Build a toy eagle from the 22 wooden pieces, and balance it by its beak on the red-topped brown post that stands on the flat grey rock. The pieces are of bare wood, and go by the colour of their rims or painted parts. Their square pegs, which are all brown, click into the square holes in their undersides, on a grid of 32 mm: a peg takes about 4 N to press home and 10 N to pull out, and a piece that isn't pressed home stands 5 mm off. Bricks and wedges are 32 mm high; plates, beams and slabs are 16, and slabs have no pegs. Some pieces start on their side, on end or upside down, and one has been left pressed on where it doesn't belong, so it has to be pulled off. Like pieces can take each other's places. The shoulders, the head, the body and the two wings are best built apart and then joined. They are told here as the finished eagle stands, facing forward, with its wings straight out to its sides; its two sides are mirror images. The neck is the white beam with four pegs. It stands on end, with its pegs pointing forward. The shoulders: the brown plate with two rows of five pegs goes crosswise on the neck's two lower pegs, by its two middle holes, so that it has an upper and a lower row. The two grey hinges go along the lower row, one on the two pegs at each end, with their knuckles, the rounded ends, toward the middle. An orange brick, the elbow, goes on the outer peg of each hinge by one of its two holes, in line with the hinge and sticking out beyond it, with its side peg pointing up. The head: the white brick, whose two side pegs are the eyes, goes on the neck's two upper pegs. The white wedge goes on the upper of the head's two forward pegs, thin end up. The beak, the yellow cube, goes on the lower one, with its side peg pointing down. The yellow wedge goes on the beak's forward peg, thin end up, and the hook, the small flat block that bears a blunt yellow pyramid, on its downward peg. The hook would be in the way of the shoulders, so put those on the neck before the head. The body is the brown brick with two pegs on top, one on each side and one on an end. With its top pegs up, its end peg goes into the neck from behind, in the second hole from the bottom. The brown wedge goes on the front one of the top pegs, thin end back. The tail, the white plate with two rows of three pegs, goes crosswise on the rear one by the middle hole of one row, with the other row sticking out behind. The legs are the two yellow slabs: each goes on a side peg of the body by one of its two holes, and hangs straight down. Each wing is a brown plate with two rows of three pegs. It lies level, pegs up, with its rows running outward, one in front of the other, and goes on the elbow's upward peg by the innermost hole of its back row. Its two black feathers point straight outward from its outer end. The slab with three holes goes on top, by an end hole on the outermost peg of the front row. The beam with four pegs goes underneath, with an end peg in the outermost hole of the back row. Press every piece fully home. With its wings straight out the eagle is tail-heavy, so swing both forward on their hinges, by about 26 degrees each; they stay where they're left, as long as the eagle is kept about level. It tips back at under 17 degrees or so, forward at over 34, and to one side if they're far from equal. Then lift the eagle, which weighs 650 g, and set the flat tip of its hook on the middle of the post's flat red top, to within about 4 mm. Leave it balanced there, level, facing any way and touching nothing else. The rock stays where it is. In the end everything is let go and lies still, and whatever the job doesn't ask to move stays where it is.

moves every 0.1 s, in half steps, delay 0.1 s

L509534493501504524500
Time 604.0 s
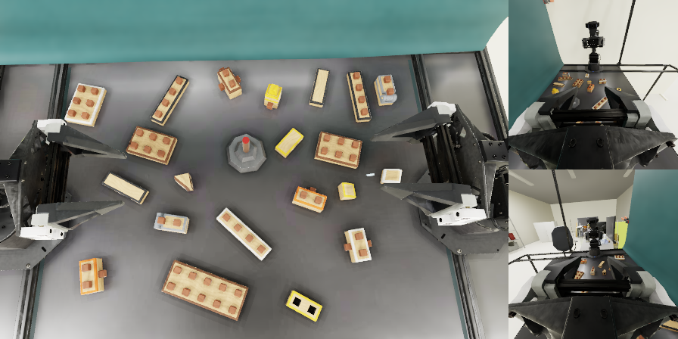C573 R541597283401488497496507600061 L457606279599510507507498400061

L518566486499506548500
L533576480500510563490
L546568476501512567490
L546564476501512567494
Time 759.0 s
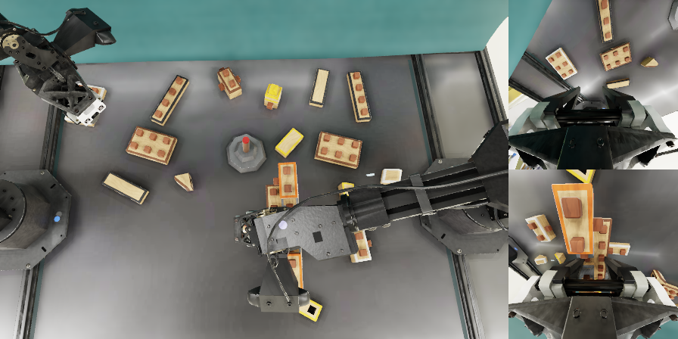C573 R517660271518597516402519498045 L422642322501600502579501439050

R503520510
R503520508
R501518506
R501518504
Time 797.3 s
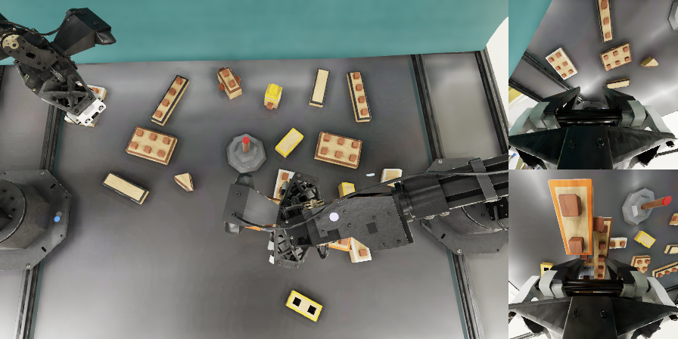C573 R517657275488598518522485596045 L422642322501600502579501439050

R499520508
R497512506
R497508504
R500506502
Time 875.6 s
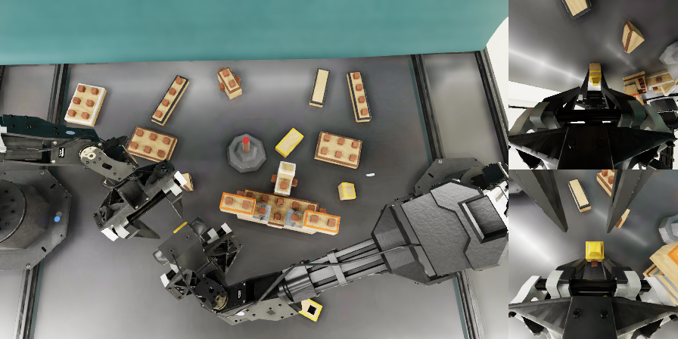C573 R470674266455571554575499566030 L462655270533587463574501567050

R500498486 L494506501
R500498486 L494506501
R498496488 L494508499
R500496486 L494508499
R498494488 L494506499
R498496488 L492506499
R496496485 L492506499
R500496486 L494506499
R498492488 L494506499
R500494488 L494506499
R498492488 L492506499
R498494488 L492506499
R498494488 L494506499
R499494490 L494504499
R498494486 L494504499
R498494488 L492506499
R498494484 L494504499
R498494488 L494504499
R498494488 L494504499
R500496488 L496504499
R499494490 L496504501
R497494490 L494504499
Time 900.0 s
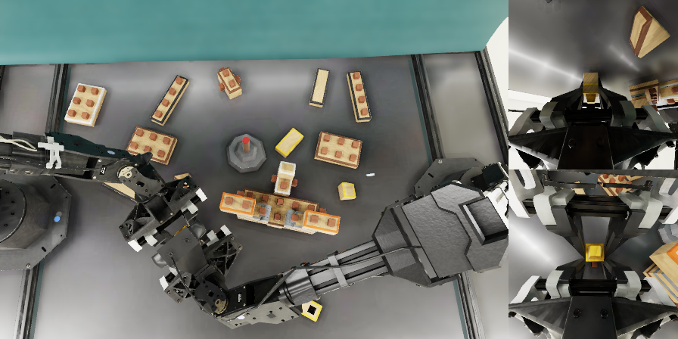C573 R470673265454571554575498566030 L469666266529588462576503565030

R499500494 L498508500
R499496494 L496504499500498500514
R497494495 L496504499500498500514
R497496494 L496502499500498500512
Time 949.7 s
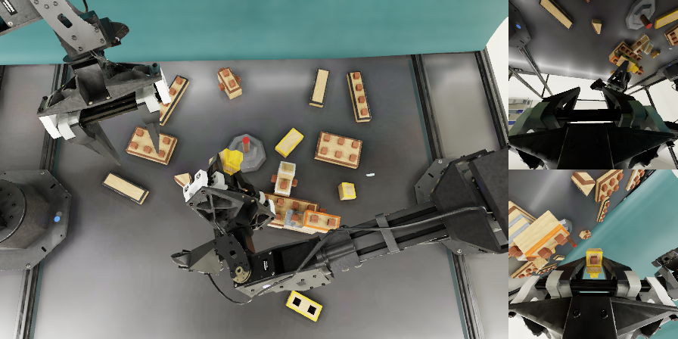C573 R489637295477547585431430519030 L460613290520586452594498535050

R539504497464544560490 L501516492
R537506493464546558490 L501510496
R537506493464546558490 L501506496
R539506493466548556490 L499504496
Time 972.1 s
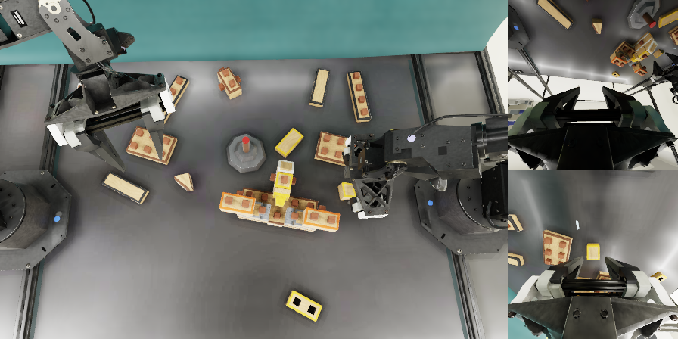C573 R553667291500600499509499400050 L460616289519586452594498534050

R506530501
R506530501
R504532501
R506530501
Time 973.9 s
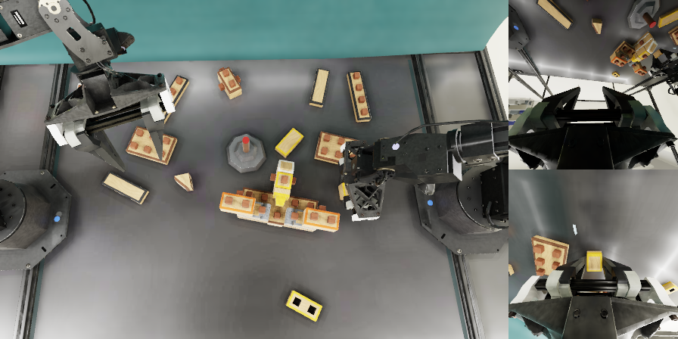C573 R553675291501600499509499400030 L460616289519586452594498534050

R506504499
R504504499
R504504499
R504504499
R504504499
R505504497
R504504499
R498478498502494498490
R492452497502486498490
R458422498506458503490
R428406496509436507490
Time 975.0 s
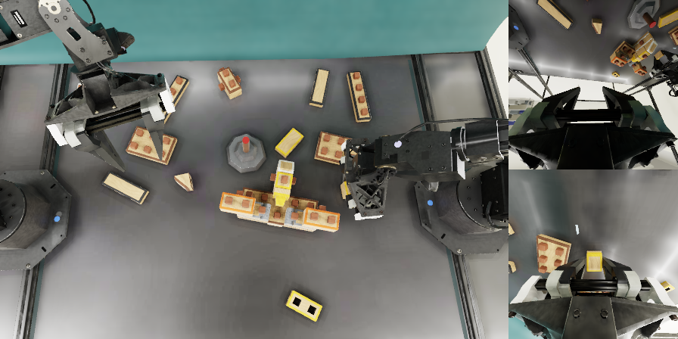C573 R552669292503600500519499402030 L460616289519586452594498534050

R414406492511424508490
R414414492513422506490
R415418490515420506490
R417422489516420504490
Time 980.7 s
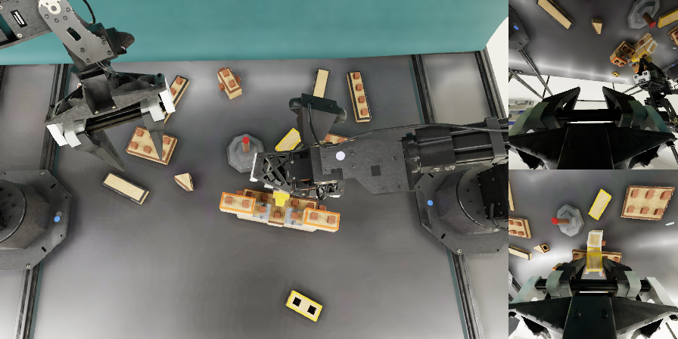C573 R518652291488598518598515486030 L460616289519586452594498534050

R500500500
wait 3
R501498508
R500496516502502502490
R501498520
R501496522
R501498522
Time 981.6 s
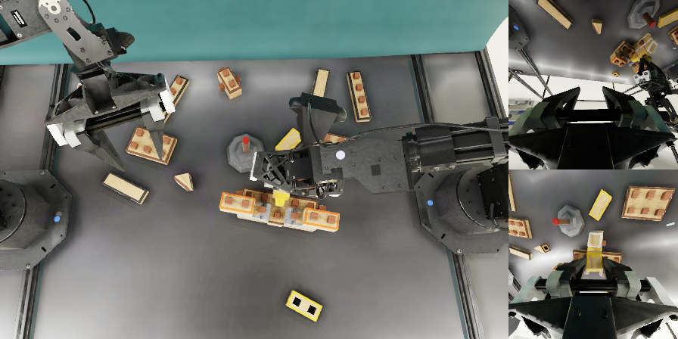C573 R518652292488598518598515486030 L460616289519586452594498534050

R500498518
R496500512
R495502507
R493502505
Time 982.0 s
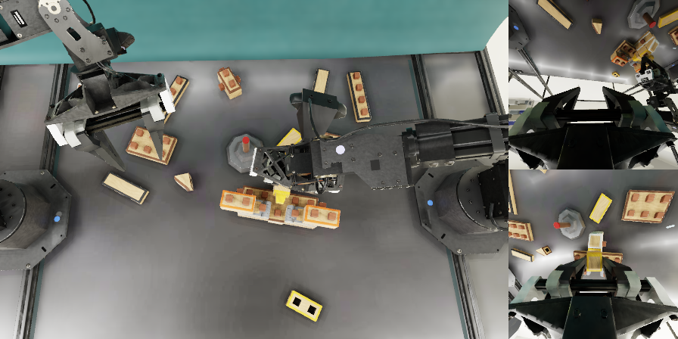C573 R518652293487597519598515485030 L460616289519586452594498534050

R491500505
R493502507
R491500507498502502490
R495502507492502497490
R495500507489502494490
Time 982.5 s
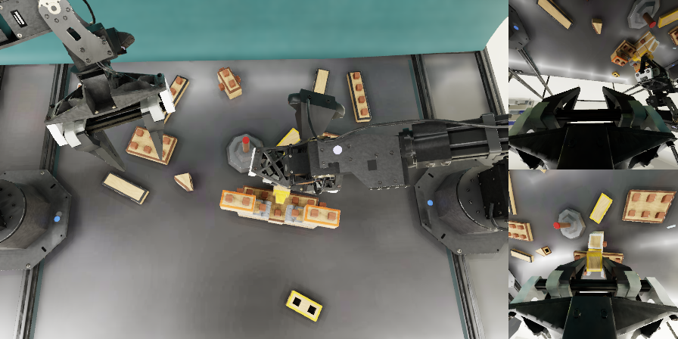C573 R517653294488598518598515485030 L460616289519586452594498534050

R495500507487504492490
R495500507485504490490
R497500508485502490490
R495498507485504490490
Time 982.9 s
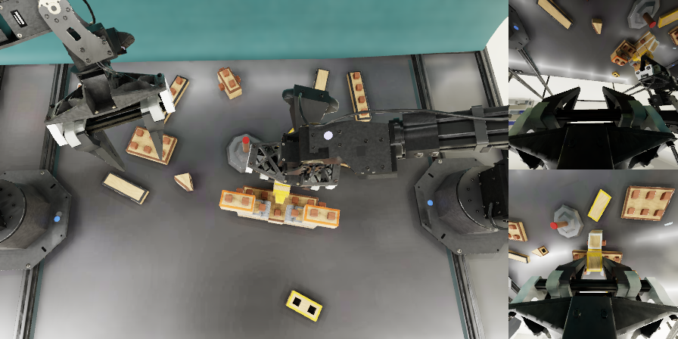C573 R517653294495599509598507483030 L460616289519586452594498534050

R493498509485504492490
R493498507487502492490
R493498505489502494490
R496498501490502497490
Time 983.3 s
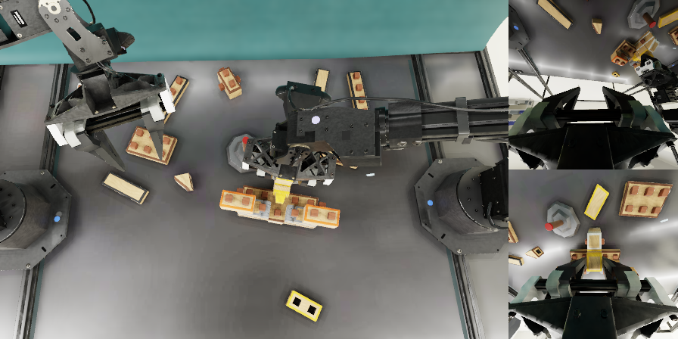C573 R517654294500600502598500482030 L460616289519586452594498534050

R496496499
R494496499
R494496499
R494496499
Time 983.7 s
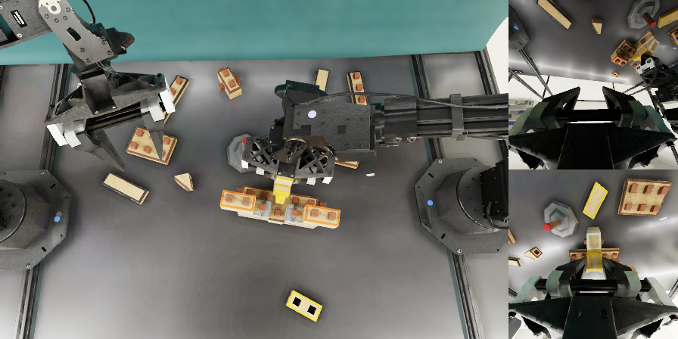C573 R517654294502600499598498482030 L460616289519586452594498534050

R494496497
R494498499
R500500500500500500490
R500500500
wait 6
R498496500
hold
R500502498
R498504500
R500510498
R502514500
R504520499
R508522499500500498490
R508520499500500500490
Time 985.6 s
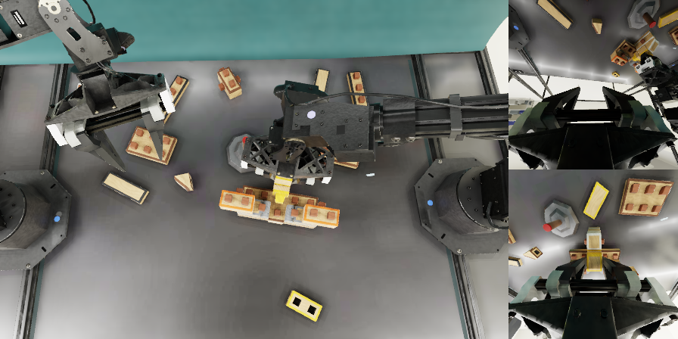C573 R517654294501600499598499482030 L460616289519586452594498534050

R508520499499500504490
R508520499496500499490
R508520499491500493490
R508520501496502487490
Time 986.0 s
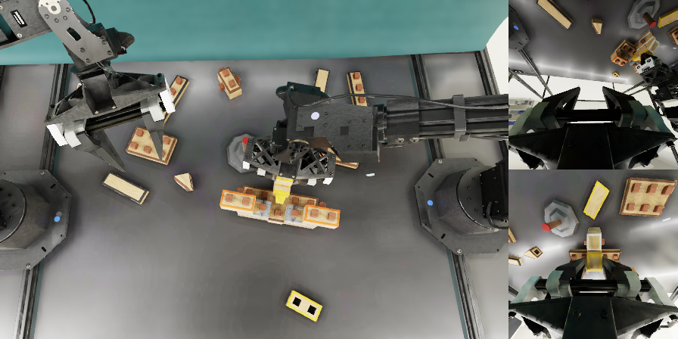C573 R517655294500600498598500483030 L460616289519586452594498534050

R508522501502502482490
R510522497508500489490
R514524498511500495490
R516526500505502497490
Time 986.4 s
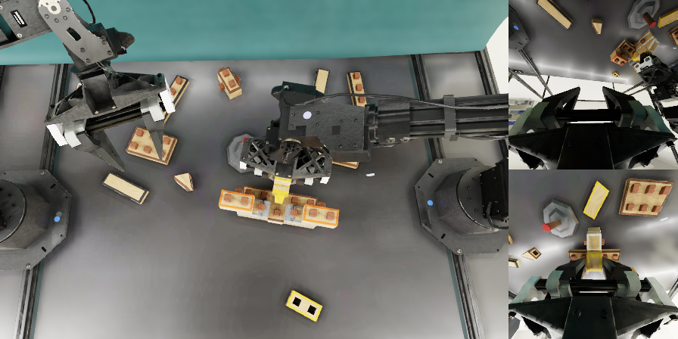C573 R517655294503600500598497482030 L460616289519586452594498534050

R500500500500500500490
R500500500500500500490
R503504496
R502506498
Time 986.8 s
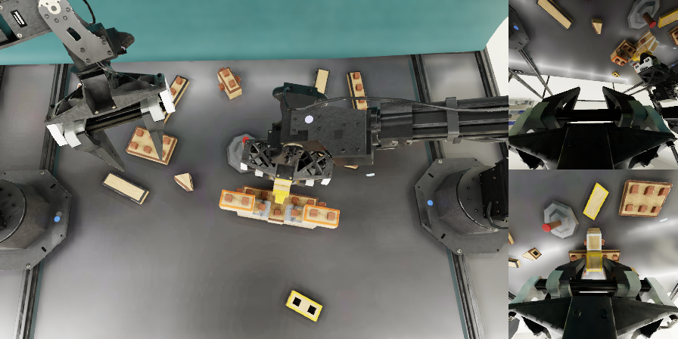C573 R517655294503600501598498482030 L460616289519586452594498534050

R504504501
R504506499500500500521
R502502498500500500521
R502504498500500500518
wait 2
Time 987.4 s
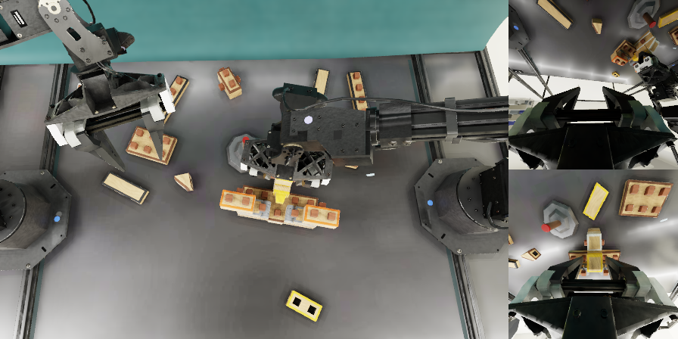C573 R517655294503600501598497482050 L460616289519586452594498534050

hold
R504500501
R502472498
R500442498
R523402493
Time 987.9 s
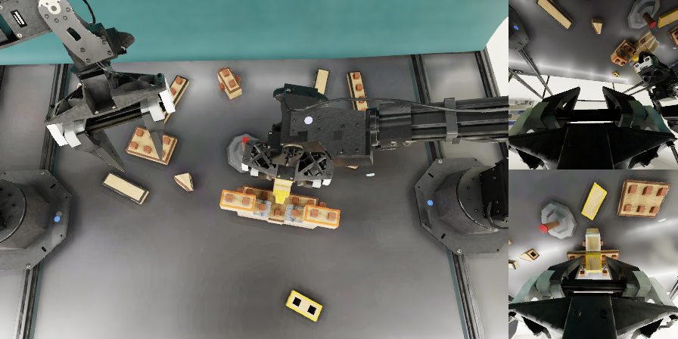C573 R518654294505600501598495482050 L460616289519586452594498534050

R544374488
R579390481 L516510500505512493500
R604412476 L531518498512524487500
R625448475 L558534490519542476500
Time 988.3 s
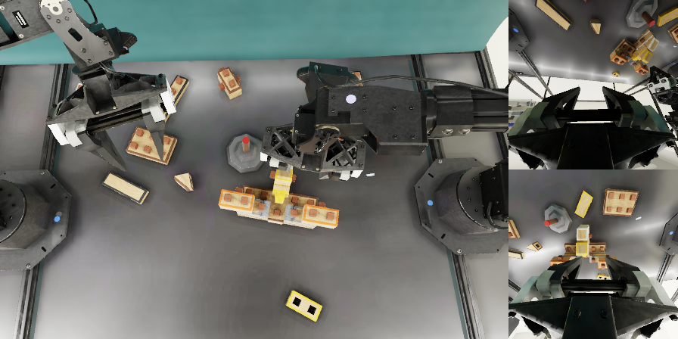C573 R530636292503600501598497482050 L462617289519586453596494528050

R631470475 L579540485527556467500
R618490480 L588544476531564462500
R603502482 L591546472531566462500
R572522490 L589548470531566464500
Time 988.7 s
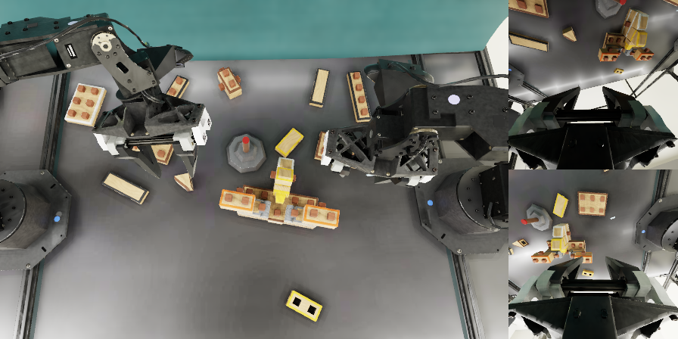C573 R551632289502600501598499482050 L475626286520590460595473488050

R547536496 L587546467531566464500
R522542503 L584542461531568464500
R509540507 L583538457533568462500
R503534508 L581536451533568462500
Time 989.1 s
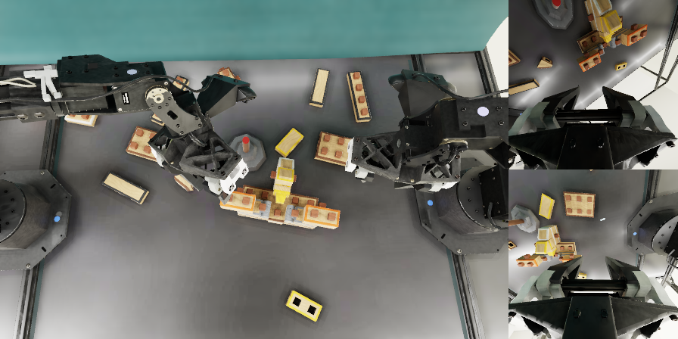C573 R557637288502600501598498483050 L487634280523591467577462449050

R503530510 L580536446533568464500
R501522506 L577532440531568464500
R499516506 L573532435531568464500
R499514504 L570530431533568464500
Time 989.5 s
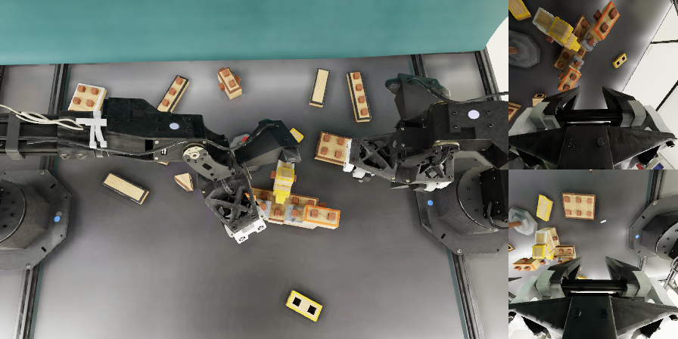C573 R557641289501600501598499483050 L501644269529592473534464413050

R500508502 L570528429533568462500
R500506502 L563528422533570462500
R500506500 L561526420531568462500
R500504502 L556522417531564464500
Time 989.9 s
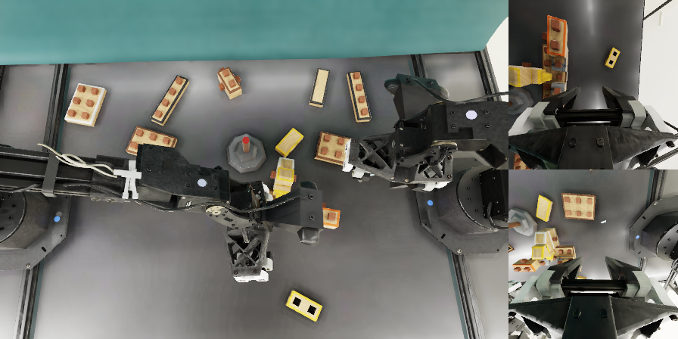C573 R557641290501600501598499483050 L510651258535591476492478403050

R502506502 L550524416529562466500
R500504502 L537528434520544474500
R502506502 L525534451510526483500
R500506502 L518530470506510489500
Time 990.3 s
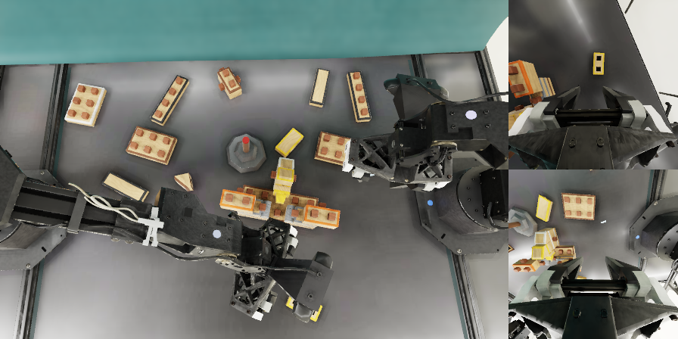C573 R557641290501600501598499483050 L516658246540589477458495409050

R500504502 L515524478501502492500
R500506500 L511520481
R502506502 L507516481
R500506502 L508510483
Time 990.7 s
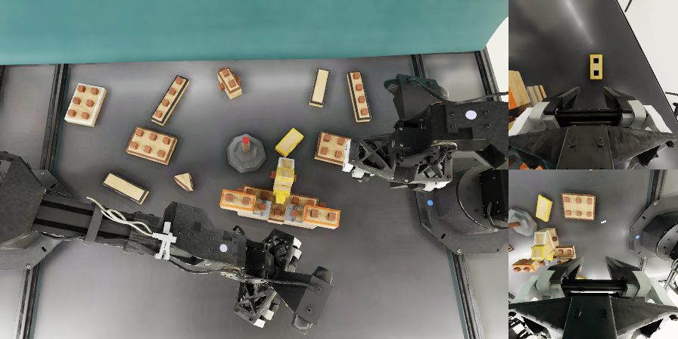C573 R557641290501600501598499483050 L518665242542588477456498410050

R502506502 L506502485
R500506502 L506494489
R500504502 L505490491
R500504502 L505488491
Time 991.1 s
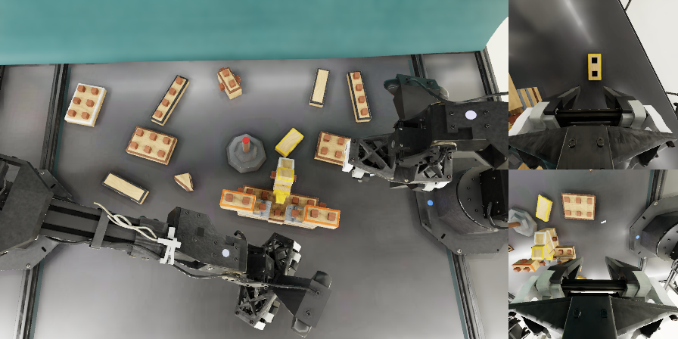C573 R557641290501600501598499483050 L518667242541588477456498410050

R502506502 L507486493
R500506502 L507486493
R500504502 L505484493
R500504502 L505486493
R500504502 L505488495
L505488495
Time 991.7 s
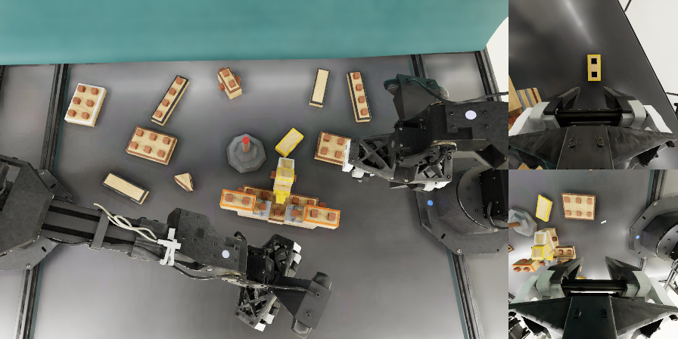C573 R557641290501600501598499483050 L518667241542588477455498411050

R500506502 L502490498
R500504502 L505488497
R502504502 L502490498
L505488497
L503488496
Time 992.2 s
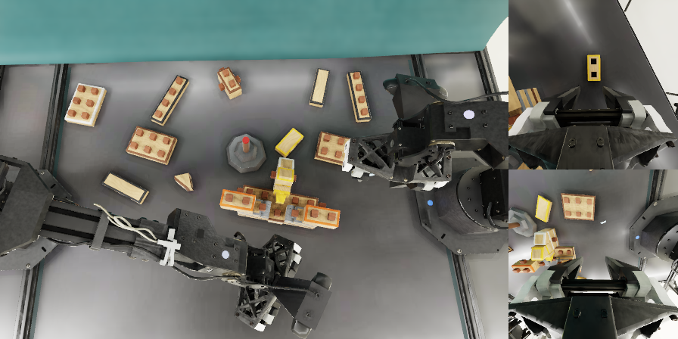C573 R557642290502600501598498483050 L518667241542588477455498410050

L505488497
L502490498
L505488497
L503490496
L503488496
L505488497
L501490496
L505488497
L502490498
L503488496
L505488497
L505486493
L508482487501500496500
L510484483
L511490481
L516504484
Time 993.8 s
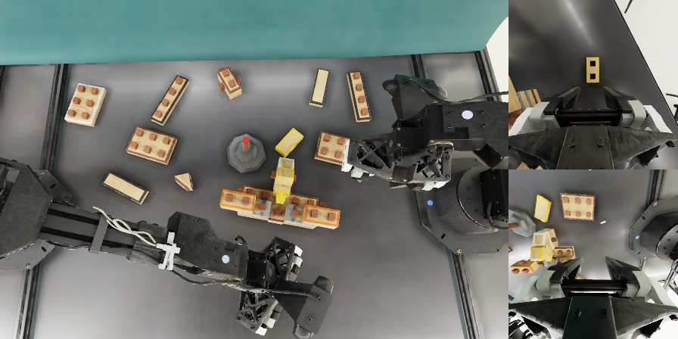C573 R557642290502600501598498483050 L519666239543588478456498410050

L520516485501502496500
L520520489
L520514489
L517512490
